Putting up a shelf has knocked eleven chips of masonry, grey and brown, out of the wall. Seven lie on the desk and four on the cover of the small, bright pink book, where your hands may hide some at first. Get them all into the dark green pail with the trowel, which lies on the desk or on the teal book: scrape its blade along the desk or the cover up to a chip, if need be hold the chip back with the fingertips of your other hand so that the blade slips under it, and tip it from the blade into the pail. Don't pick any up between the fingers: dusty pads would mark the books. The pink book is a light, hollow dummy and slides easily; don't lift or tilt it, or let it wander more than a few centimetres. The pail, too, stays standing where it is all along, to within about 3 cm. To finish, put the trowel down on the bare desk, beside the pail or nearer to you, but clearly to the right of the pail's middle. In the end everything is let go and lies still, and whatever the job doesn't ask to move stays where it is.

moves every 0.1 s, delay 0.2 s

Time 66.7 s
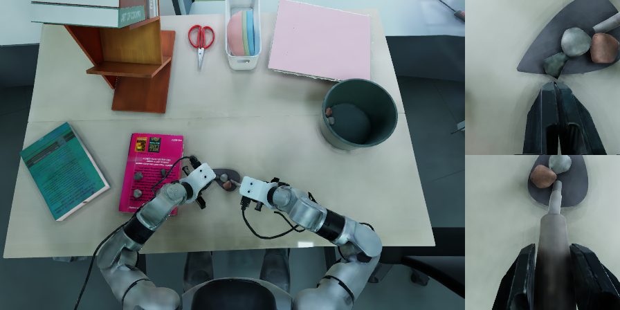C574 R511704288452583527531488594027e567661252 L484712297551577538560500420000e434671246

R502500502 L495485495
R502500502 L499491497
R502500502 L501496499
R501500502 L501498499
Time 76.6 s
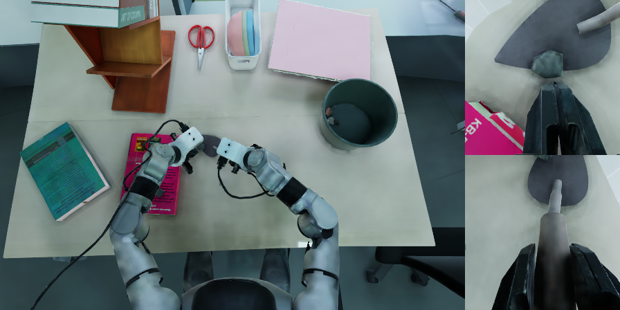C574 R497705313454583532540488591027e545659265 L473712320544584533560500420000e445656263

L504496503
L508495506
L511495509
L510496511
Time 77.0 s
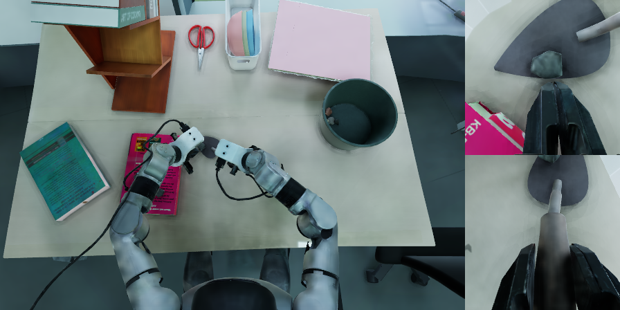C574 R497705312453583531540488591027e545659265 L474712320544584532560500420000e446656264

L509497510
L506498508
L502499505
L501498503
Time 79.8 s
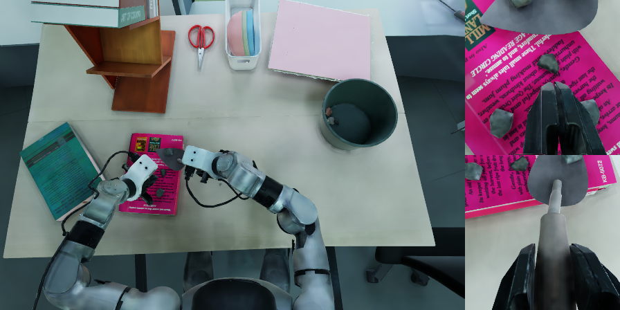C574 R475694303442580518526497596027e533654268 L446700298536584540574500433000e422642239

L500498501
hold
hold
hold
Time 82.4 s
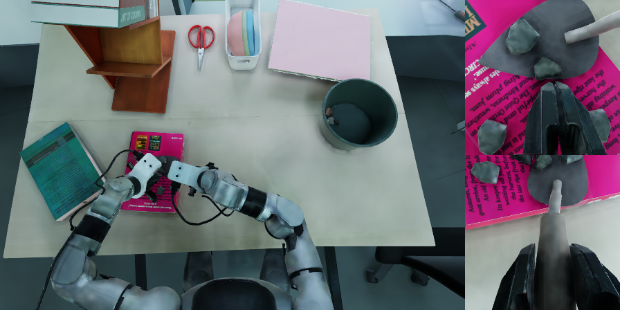C574 R469698297450582527529487595027e527658266 L447705300536584540575499434000e423646242

R498500498 L499484499
R499497500498499503490 L496479494
R501494503496500505490 L495476492503501497500
R504491505493500506490 L501482485503500496500
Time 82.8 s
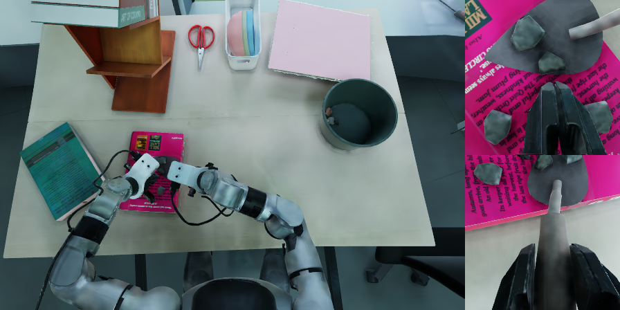C574 R468698296449582526528488595027e527658266 L445704299534585540576500435000e423645240

R507490507492501507490 L506488480503498497500
R514491499494492504490 L511493475503496497500
R521494490497484502490 L510493473503494497500
R524497483500479498490 L511495477503495496500
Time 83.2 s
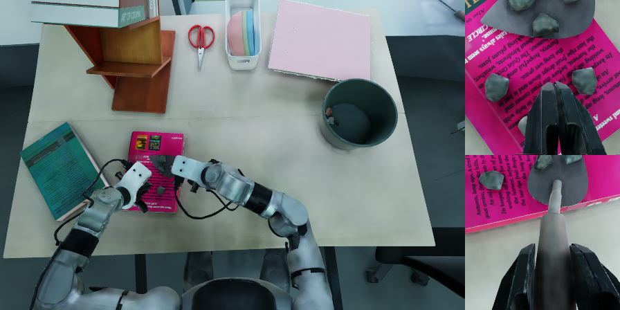C574 R470695297444580519528497596027e530657267 L442701292532586541578501437000e421639234

R521498478501476498490 L511496482502496496500
R512500484501484498490 L510496492502498496500
R505499493502492499490 L507496498501499497500
L505497501
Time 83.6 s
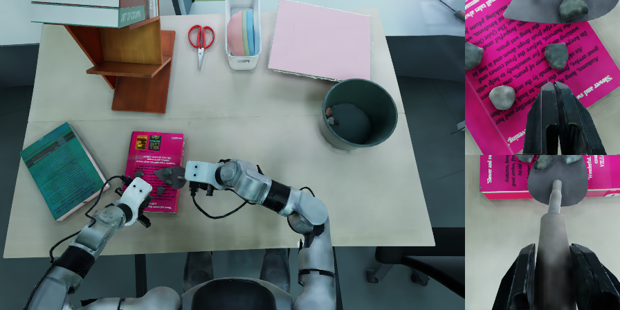C574 R477694292441580504506499600027e539654268 L443701284530585544581501442000e421634228

L504497501
R501499503 L504496502
R501499503 L504496502
R501500503 L503497502
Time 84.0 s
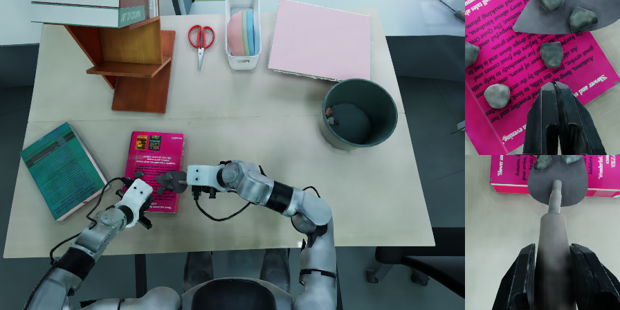C574 R478694291441581502501498600027e541654268 L444700283531584544582501442000e421633227

R501500502 L502497502
R501500502 L501498502
R501500501 L501498501
hold
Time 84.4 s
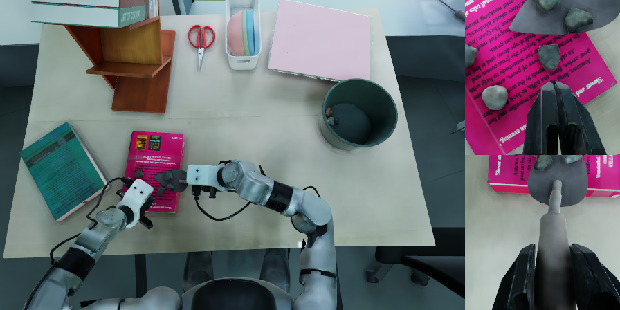C574 R478693291441581503501497600027e540654268 L444700283532584544582500442000e421633227

hold
hold
hold
R491503507501501501490 L501502502506494497500
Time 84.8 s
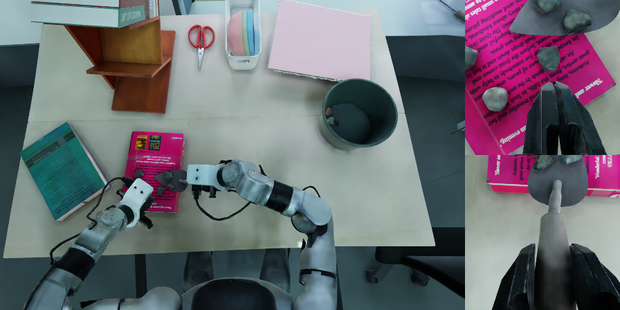C574 R478693291441581503502497600027e540654268 L445700283532584545582500442000e421633227

R481505515503503501490 L502504505511488493500
R483507513504503500490 L502510503508490494500
R492507508505502498490 L502514502504495497500
R499508501505501497490 L502515501
R497509496505500497490 L498516500
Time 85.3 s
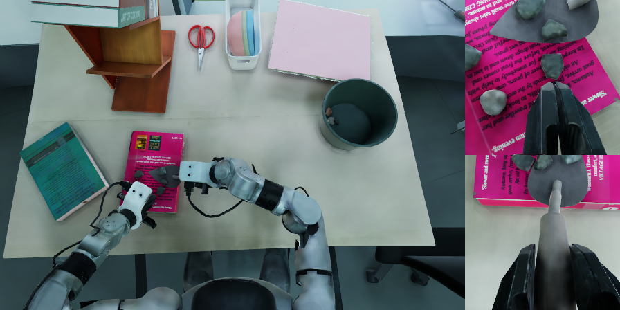C574 R473695295441580507504494600027e535654268 L446701285532577555587500450000e421634227

R497508493504499497490 L497511499
R496506491503498498490 L497508497
R495504490 L497506496
R494503487 L498505497
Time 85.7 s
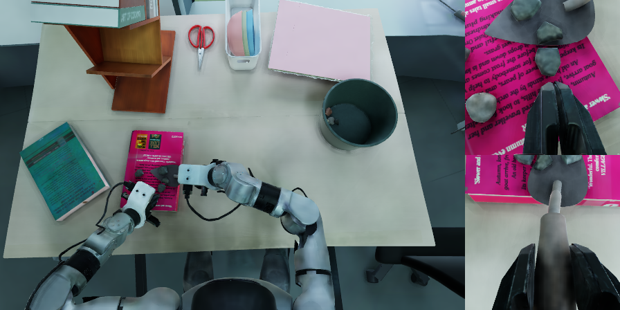C574 R473697294444582512504489599027e535655267 L446704286532576556587499451000e421636228

R492502485 L499504497
R491502482 L499504497
R491502483 L499503497
R493502485 L499502498
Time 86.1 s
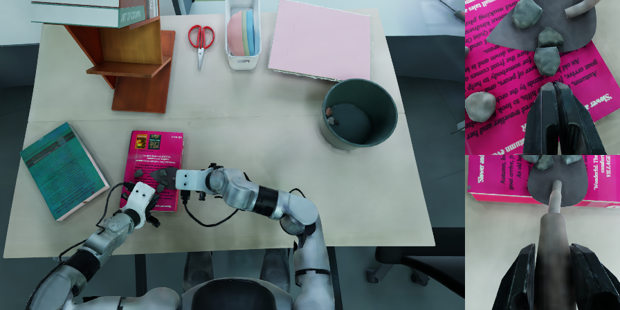C574 R472698292445582515504485599027e534656267 L446705285532576556587500451000e421637228

R495501488 L500499500
R496501491 L500497500
R497501493 L502497503
R497501494 L503497505
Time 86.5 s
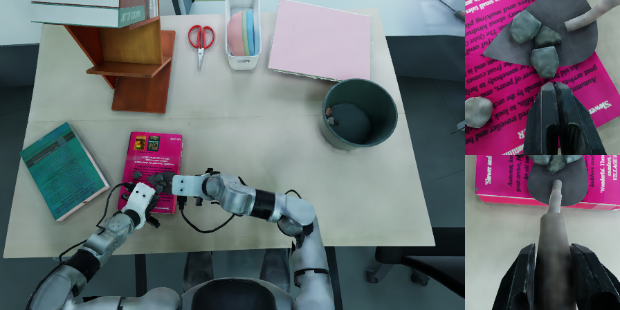C574 R470698289445582514504485599027e533657267 L446705285532577556587500451000e421637228

R497501494 L505497508
R497501494 L505497508
R498501495 L503497506
R499501496 L500497504
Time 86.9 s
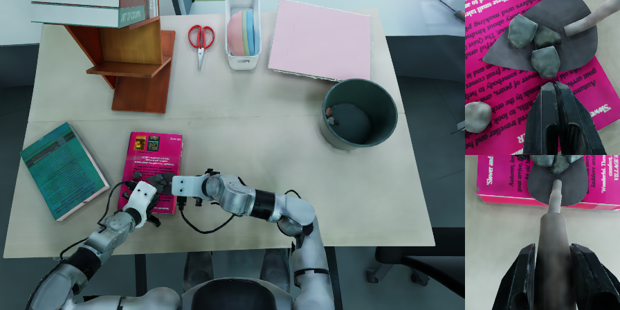C574 R470698289445582514504486599027e533657267 L447705286531578555586500450000e421637229

R499501498 L499491501
L498486498
L496481493
L497480489
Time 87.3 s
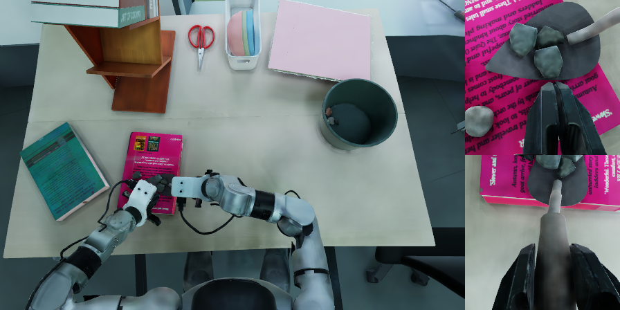C574 R469698288444582513504487599027e533658267 L446705286531578555587501450000e421637229

L499485493
R501500502 L503493496
R501500502 L504499499499500497500
R501500502 L502499499
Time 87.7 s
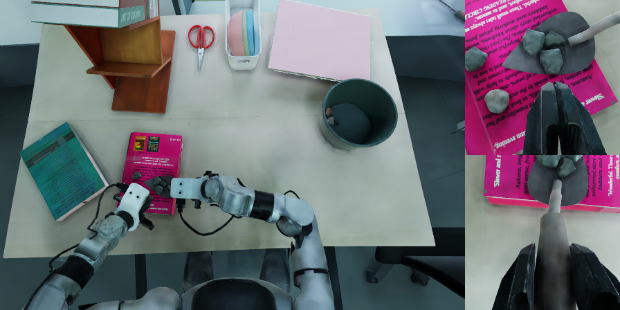C574 R469698287444582512503488599027e533658267 L444699284530577556587502451000e422631225

hold
hold
hold
R501495501
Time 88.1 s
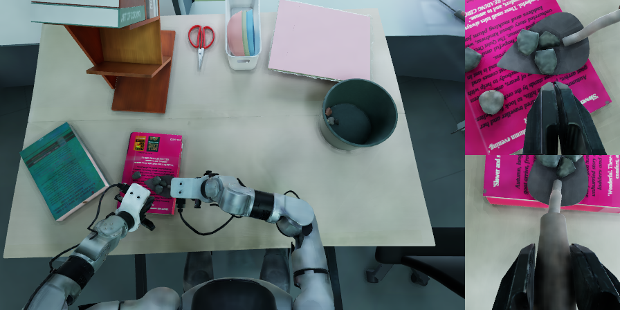C574 R469698287444582512503488599027e533658267 L444699283531577555587501450000e422631225

R501491501
R502481502491501504490
R500472503481501510490
R507469507483506510490
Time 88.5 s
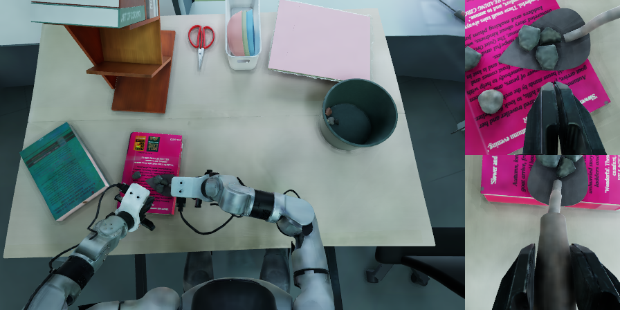C574 R470698288445583512503487599027e533657267 L444699283531577555587500451000e422631225

R514470509490511507490
R530472509495516503490 L493499506499503501500
R540471508498518503490 L486499511499506502500
R556472509499521502490 L474498519498511503500
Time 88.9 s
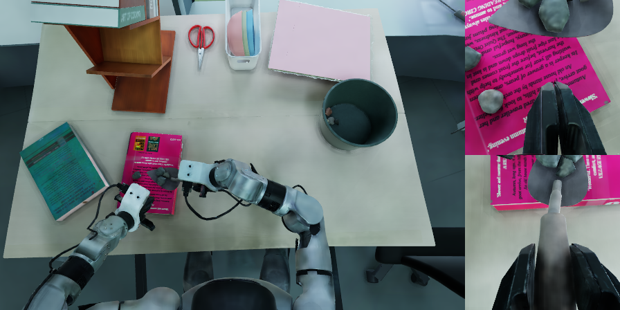C574 R473689291439579504511504599027e536653268 L444699283531577555587500451000e422631225

R564472509500521502490 L467498522497515505500
R571473509501522502490 L461499525497516506500
R578472512503524502490 L458502525497515506500
R582475512503524502490 L463503521497513506500
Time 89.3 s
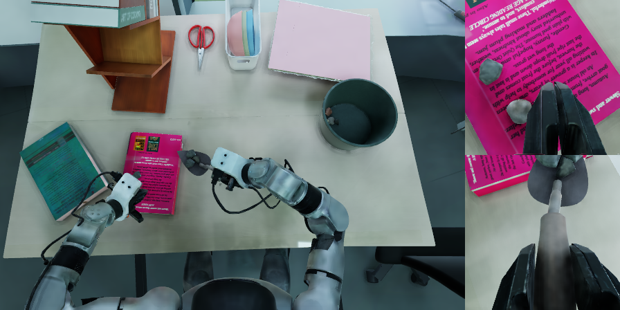C574 R492681295441579518537506593027e549653266 L440699288538579548581497441000e421635228

R582477512502523502490 L466502518498510506500
R579481512502523502490 L478500510499506504500
R578483515502523502490 L487499504500502503500
R575487517502523502490e522477468 L493497501
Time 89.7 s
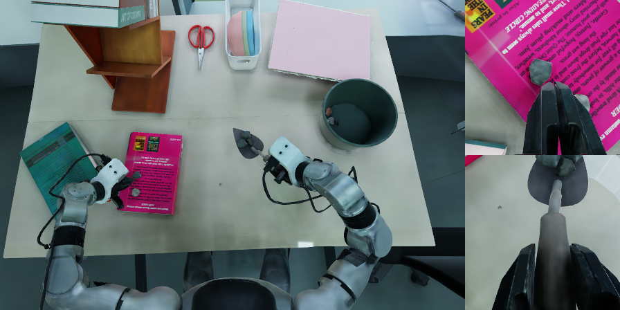C574 R526673300452579539567504575027e568648255 L428700296543582537569497427000e422644237

R575490519502523501490e515479476 L499498502
R574497518499523501490 L499498502
R574499520499523501490 L499498502
R579500521498526500490 L499498502
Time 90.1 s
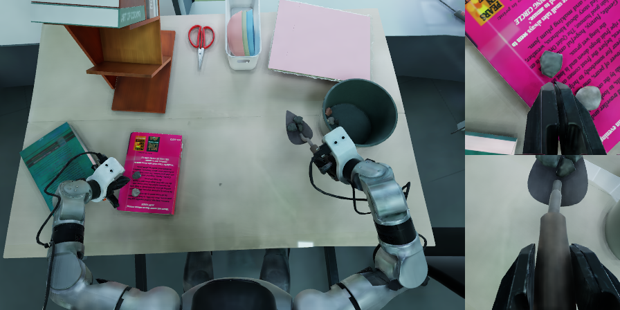C574 R553669305464578551585504553027e576641245 L426700296542583537568498427000e422645239

R581502519498527500490 L499498502
R567504515497522498490
R553507509497518496490
R533514502493511493490
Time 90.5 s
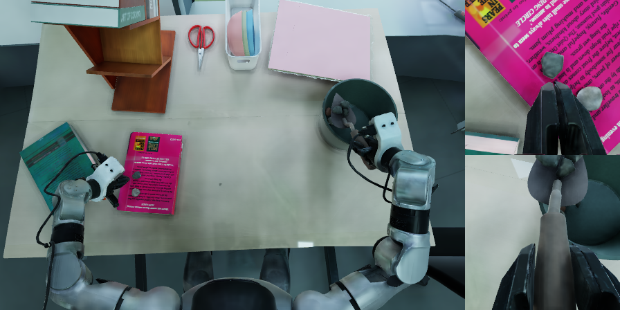C574 R574668312475577559595507531027e575638247 L426700297541583537568499427000e422645239

R517518499490506491490
R505521498486500490490
R504522497483499487490
R504517494483497478490
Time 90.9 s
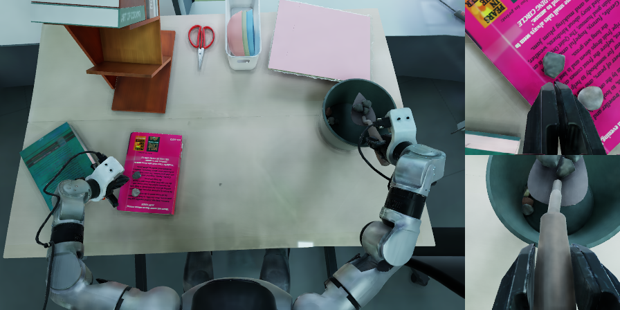C574 R585672315489583555599502516027e569637254 L426700297541583537568499427000e422645239

R506512491483496469490
R506505490486494467490
R498504494488492469490
R501502496493495480490
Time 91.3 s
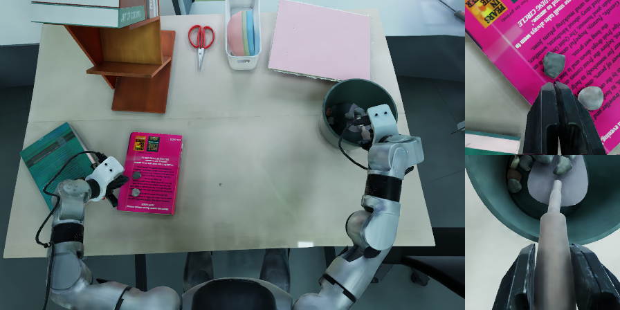C574 R585678315508592539596482522027e563637260 L426700297541583537568499427000e422645239

R504500497497499489490
R506499497499501495490
R505499498499501497490
R506499498
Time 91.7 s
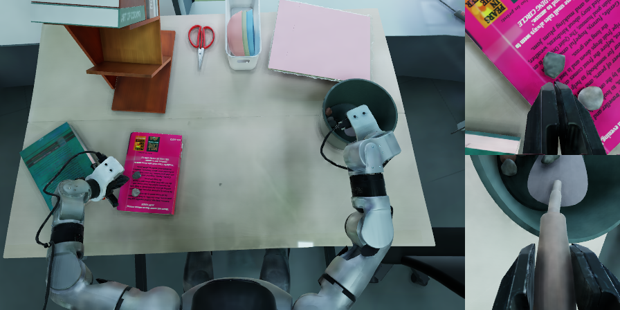C574 R583679314523591533589466531027e563638260 L426700297541583537568499427000e422645239

R507499498500502497490
R504498499
R503499499
hold
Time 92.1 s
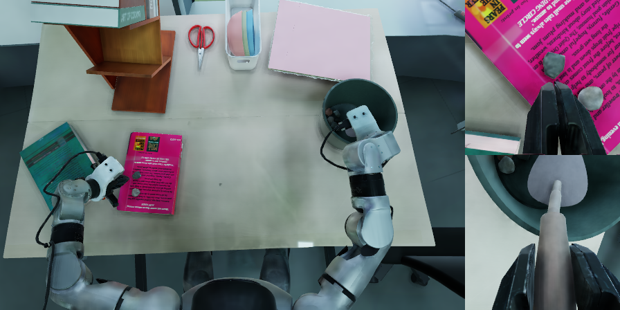C574 R584679314525591532589465531027e563638260 L426700297541583537568499427000e422645239

hold
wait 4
R501493498502502507490
R503486496505503513490
R503476495510506525490
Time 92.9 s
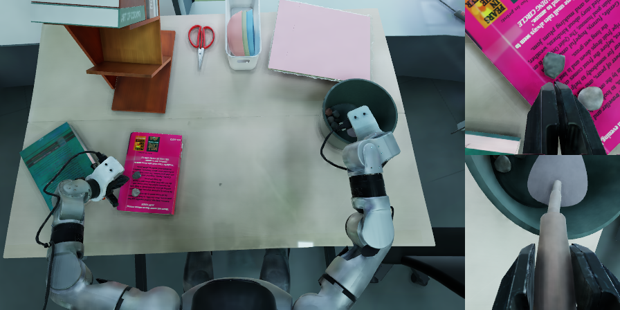C574 R584678313526591533589464529027e563638259 L426700297541583537568499427000e422645239

R504469494513508533490
R499471496514506534490
R500476495514504530490
R487489497511498521490
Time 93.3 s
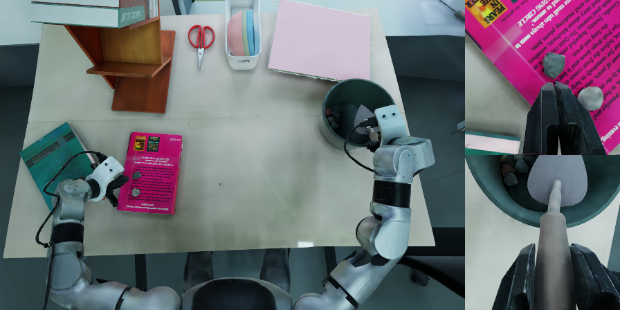C574 R587669311505591542597486518027e567634256 L426700297541583537568499427000e422645239

R471496500510491514490
R441504503509482507490
R424503504510478505490
R407501504510474504490
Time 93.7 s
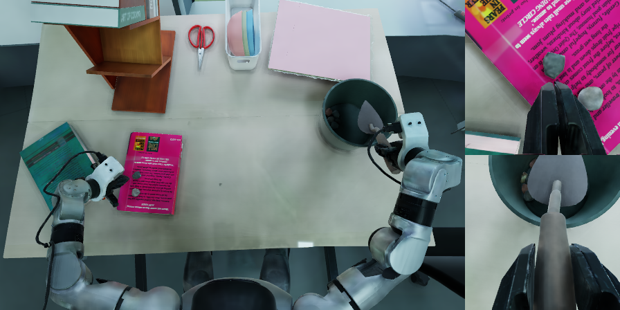C574 R588666309489585552599504515027e571634251 L426700297541583537568499427000e422645239

R406498503510474503490
R405500500508474502490
R406503497507474500490
R403506494505472498490
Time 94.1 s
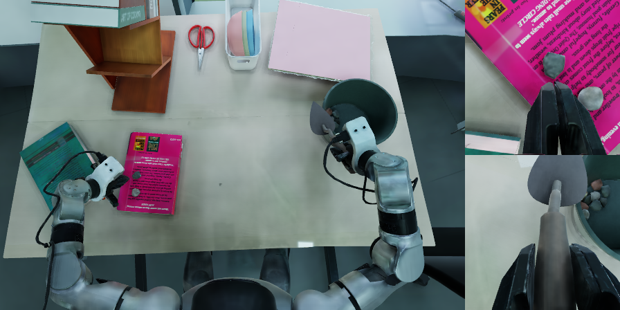C574 R558671310473580553590502543027e574641248 L426700297541583537568499427000e422645239

R400509491504471496490
R395511490503469495490
R394516487502469493490e447498532
R399519488502471492490e442491527
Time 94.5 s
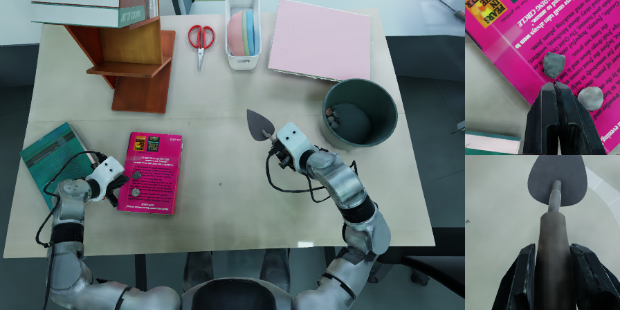C574 R523674309458578546571496571027e563648259 L426700297541583537568499427000e422645239

R404523489501473493490
R410523487499475495490
R422522492501479495490
R439521492500484497490
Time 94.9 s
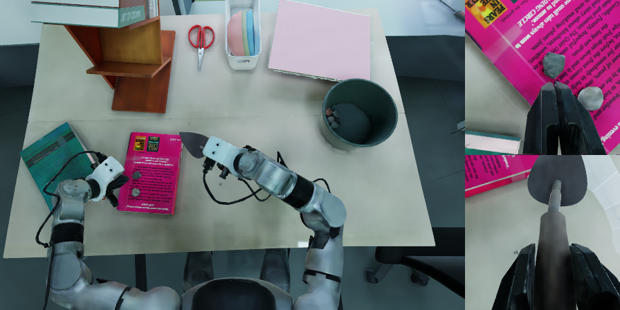C574 R487680304451581531540489591027e542646268 L426700297541583537568499427000e422645239

R452520493499489499490
R468520491497494503490
R478519491495499506490
R484517489494499507490
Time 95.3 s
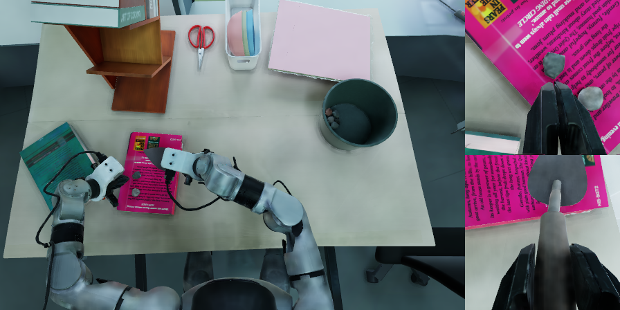C574 R466687301449583522522488597027e524645268 L426700297541583537568499427000e422645239

R484514486494499507490
R488505490496499506490
R491500493498499504490
R492496494498498503490
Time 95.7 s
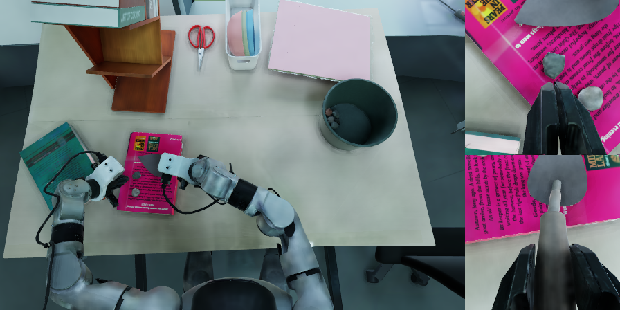C574 R463694299446582518523494597027e521649267 L426700297541583537568499427000e422645239

R493497494498498503490
R493497494498498503490
R493497494499498503490
R494498494499498502490
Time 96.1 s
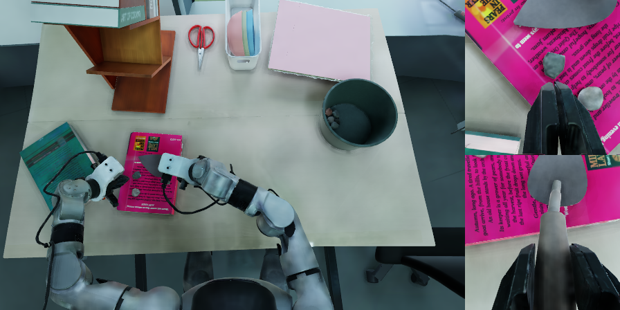C574 R462694299445581518524495597027e521650266 L426700297541583537568499427000e422645239

R496498496
R498500498
R499500499
hold
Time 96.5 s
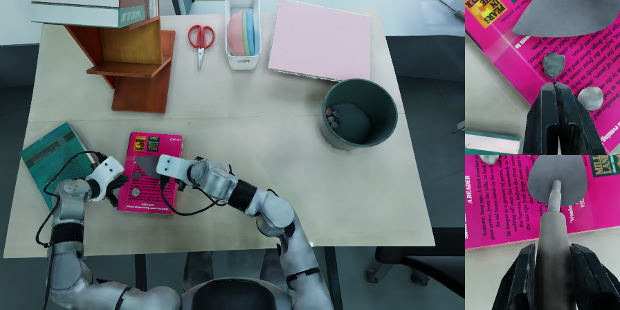C574 R461694298443580516522496597027e521650266 L426700297541583537568499427000e422645239

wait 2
R500502500501500499490 L501507500
R499503499502500498490 L501513500
R498506498504500496490 L501517500
R499509497505501494490 L499518500
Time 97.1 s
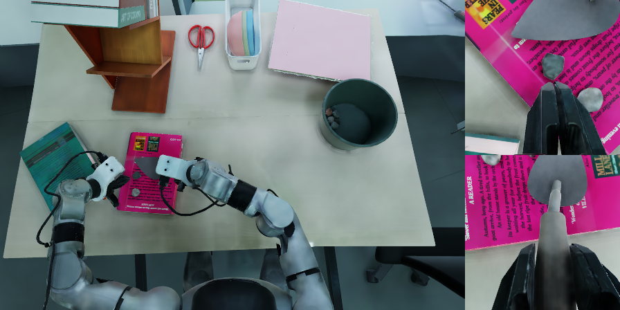C574 R460694297443580516522496597027e521650266 L426701297542583537568499426000e422646239

R499509497505501494490 L498512499
R499508496505500494490 L498508498
R497506494503500496490 L498503498
R494504492502500498490 L498503498
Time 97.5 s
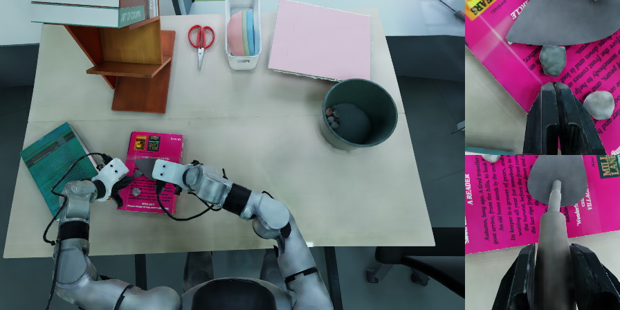C574 R459696296447582520523491597027e519651265 L427705298542583538568499427000e423648240

R491502490 L499503498
R490501489 L499503498
R491501491 L499502498
R493501493 L499502498
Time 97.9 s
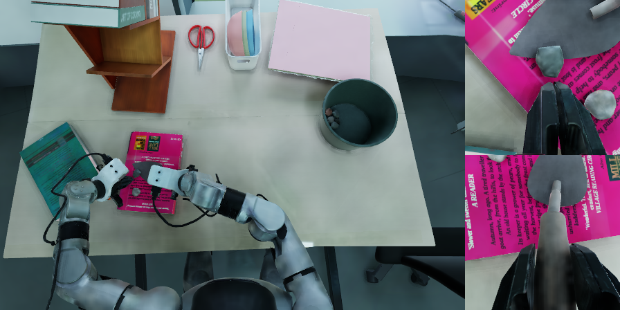C574 R456697293448583522522488597027e516651264 L427705298542583538568499427000e423649240

R497500497 L500500498
R500499499 L500497499
L503496502
L505496504
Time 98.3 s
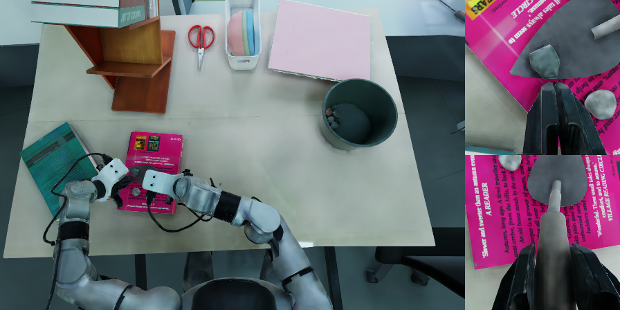C574 R454697291448583522522488597027e515652263 L427705297542583538568499427000e423648240

L507497507
L509498507
L507498506
L505497504
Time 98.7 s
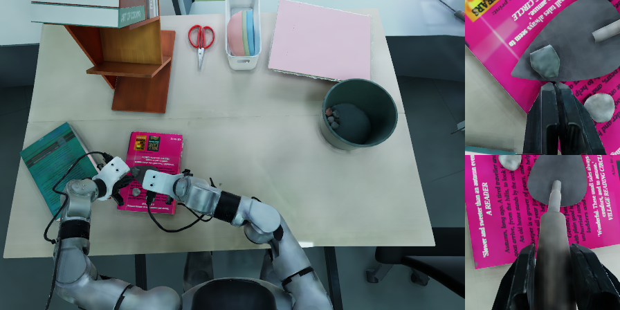C574 R454697291449583522523488597027e515652263 L427705298541584537569499427000e423648241

L502492501
L500487498
R502497502498499502490 L494482493
R504495504496500505490 L490481490
